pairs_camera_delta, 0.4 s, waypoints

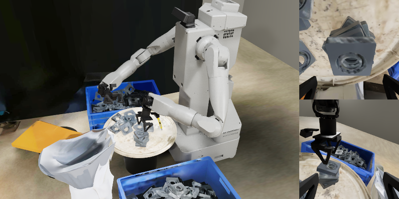R -224 20 1936, 62 45 -65, -75 10 -65, 89. L -49 183 1882, -23 86 45, 46 50 -73, 89. Camera 1352, 0 -83 -56

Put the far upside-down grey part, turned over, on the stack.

R: position x=+0 y=+0 z=+0 rotation rx=-0.1 ry=+0.1 rz=+0.0 grip=+1 | L: position x=+2 y=-15 z=-11 rotation rx=-0.2 ry=-0.2 rz=-0.3 grip=+1
